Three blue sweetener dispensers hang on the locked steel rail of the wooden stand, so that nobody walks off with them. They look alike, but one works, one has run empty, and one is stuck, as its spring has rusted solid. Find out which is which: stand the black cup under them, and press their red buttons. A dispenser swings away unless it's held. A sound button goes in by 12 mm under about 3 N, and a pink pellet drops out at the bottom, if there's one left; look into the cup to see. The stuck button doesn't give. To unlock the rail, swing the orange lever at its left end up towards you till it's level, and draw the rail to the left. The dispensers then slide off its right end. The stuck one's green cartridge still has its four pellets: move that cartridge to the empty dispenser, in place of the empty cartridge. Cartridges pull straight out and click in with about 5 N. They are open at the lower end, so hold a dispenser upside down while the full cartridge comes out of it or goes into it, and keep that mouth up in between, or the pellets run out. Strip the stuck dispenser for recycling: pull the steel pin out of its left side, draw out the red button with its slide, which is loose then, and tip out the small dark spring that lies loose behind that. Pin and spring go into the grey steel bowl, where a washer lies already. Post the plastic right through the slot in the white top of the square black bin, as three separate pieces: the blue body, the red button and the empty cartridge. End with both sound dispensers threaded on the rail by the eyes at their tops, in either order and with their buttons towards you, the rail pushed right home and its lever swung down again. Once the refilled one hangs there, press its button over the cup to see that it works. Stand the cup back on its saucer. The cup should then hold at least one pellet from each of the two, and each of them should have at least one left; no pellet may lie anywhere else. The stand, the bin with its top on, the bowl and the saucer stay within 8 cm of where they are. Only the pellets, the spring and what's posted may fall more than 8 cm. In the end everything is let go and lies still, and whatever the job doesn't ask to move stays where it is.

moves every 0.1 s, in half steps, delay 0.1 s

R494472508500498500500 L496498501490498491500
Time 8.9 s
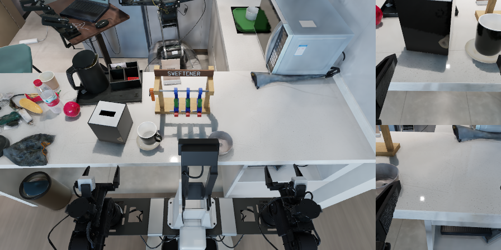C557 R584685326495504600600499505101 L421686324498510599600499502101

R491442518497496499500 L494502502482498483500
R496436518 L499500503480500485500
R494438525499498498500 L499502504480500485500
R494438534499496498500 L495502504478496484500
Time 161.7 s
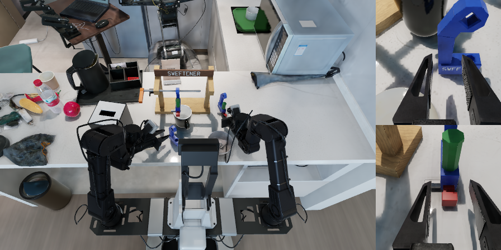C557 R547717410475534591596500527037 L475706373570537561566500425028

L504502501
L504500501
L504500501
L504500501
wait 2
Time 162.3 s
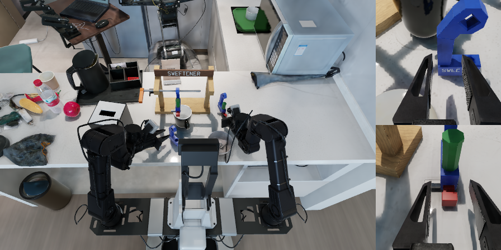C557 R547717410475534591596500527037 L476706373570537561565500424028

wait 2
L510508509
L516512518500498500500
L516514518
L511508509
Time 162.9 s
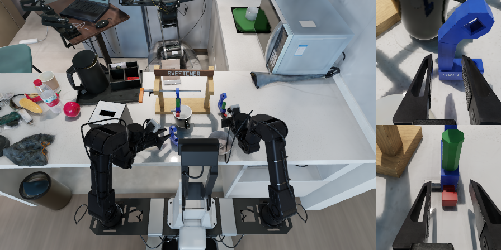C557 R547717410475534591596500527037 L478707375570537561566500425028

L509506508
L511506509
L512508511
L511508509
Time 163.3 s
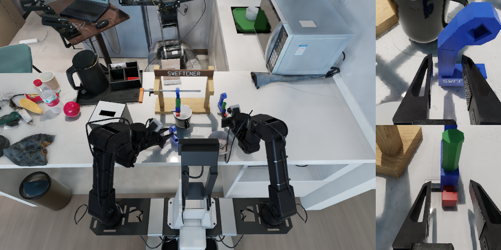C557 R547717410475534591596500527037 L480708377570537561566500425028

L510506509
L510506509
L506502506498500501472
L503502501498500501472
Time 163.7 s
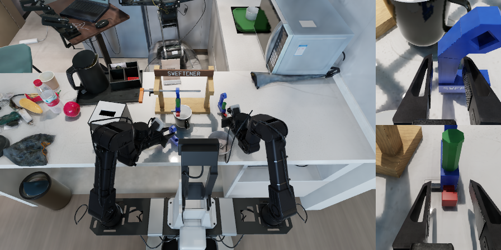C557 R547717410475534591596500527037 L481710378570537561566500425023

L500498500500500500483
L500500500500500500483
L500498500500500500483
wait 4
L500470500
L500440500502500499490
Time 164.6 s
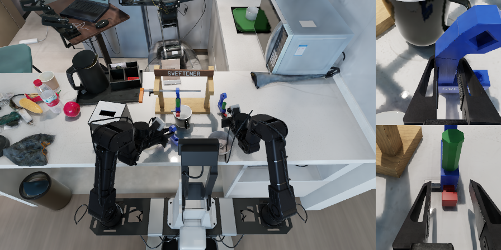C557 R547717410475534591596500527037 L482710378570539560566499425018

L503422503508500497490
L525414504511500496490
L542422501510500499490
L552424497510502499490
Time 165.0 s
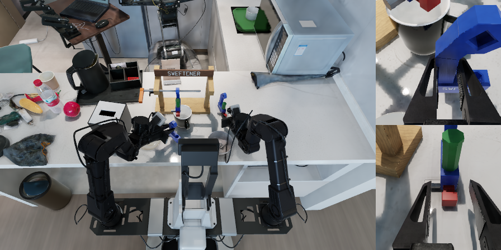C557 R547717410475534591596500527037 L483700378568540561567499426018

L564444495510502499490
L574466494510502499490
L581484490506504500490
L553494495
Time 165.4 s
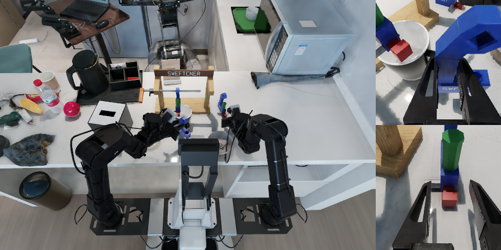C557 R547717410475534591596500527037 L495692377568537563567504426018

L553496495504504501490
L563494498
L582492494506504500490
L555496494
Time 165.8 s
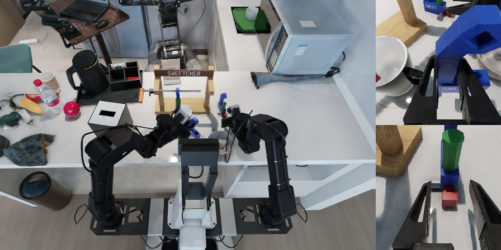C557 R547717410475534591596500527037 L506691376568537564567506426018

L553496495503502501490
L565494497505500503490
L582488494506502500490
L582498492505504503490
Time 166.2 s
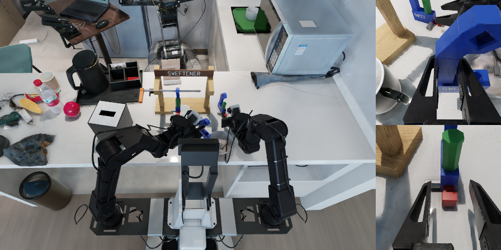C557 R547717410475534591596500527037 L518691375567537564566509426018

L582504492505502503490
L554502497
L530510494507504502490
L512516498511502507490
